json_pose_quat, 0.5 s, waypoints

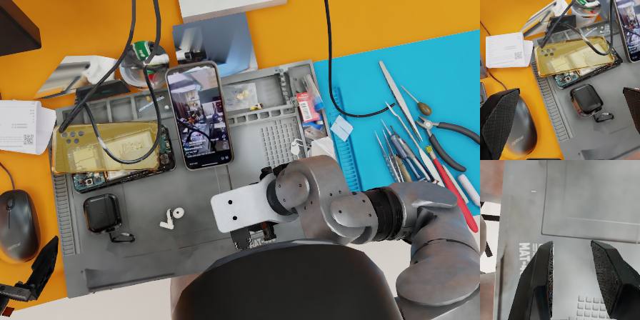R 137 6 44, -5 49 -87, 100 8 -1, 29. L 162 273 173, 74 -33 -59, -38 -92 4, 82. Camera 104 18 698, 17 -4 -98, -21 -98 0
{"right": {"position": [0.137, 0.006, 0.044], "rotation": [0.191, -0.656, -0.711, -0.167], "gripper": 0.029}, "left": {"position": [0.162, 0.273, 0.173], "rotation": [0.105, 0.876, -0.166, 0.440], "gripper": 0.082}}

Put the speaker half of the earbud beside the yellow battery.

{"right": {"position": [0.165, 0.095, 0.039], "rotation": [0.214, -0.627, -0.728, -0.176]}}
